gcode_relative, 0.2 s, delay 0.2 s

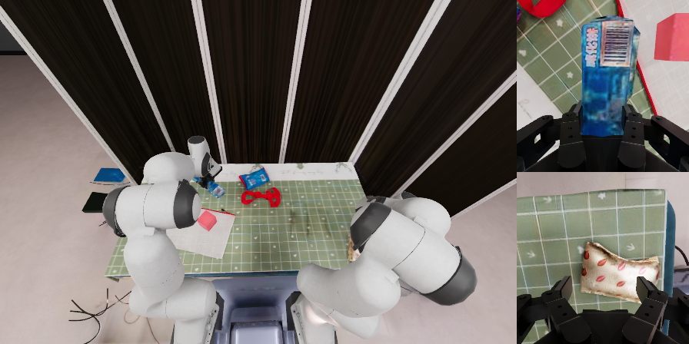R 295 -563 120, 0 -1 -100, -100 4 0, 75. L 565 260 149, 0 0 -100, -83 56 0, 39. Camera -94 2 1080, 63 -1 -78, 0 -100 2

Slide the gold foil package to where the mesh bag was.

T1 G91 G1 X-7.9 Y-3.1 Z-18.1 A0.0 B-0.1 C-2.6 S75.0
T2 G91 G1 X0.8 Y-0.9 Z-0.4 A0.0 B0.0 C0.0 S39.1
